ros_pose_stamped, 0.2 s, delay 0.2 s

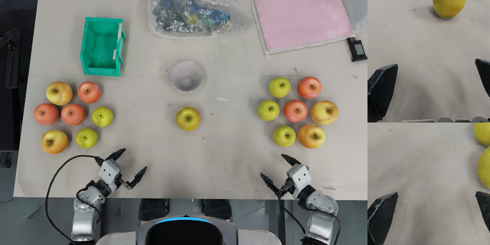R 168 -263 41, 67 54 -51, 59 -80 -8, 82. L 196 155 51, 66 -63 -41, -64 -76 13, 82. Camera 150 -3 852, 19 1 -98, -2 -100 -1
right_pose: {position: {x: 0.1683, y: -0.2633, z: 0.0409}, orientation: {x: -0.831, y: -0.253, z: -0.458, w: 0.187}}
right_gripper: {position: 0.0822}
left_pose: {position: {x: 0.1955, y: 0.1553, z: 0.0513}, orientation: {x: 0.799, y: -0.254, z: 0.491, w: 0.237}}
left_gripper: {position: 0.0822}

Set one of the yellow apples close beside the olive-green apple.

right_pose: {position: {x: 0.1773, y: -0.3456, z: 0.0844}, orientation: {x: -0.879, y: -0.244, z: -0.388, w: 0.128}}
left_pose: {position: {x: 0.1939, y: 0.2802, z: 0.0766}, orientation: {x: 0.857, y: -0.157, z: 0.475, w: 0.123}}
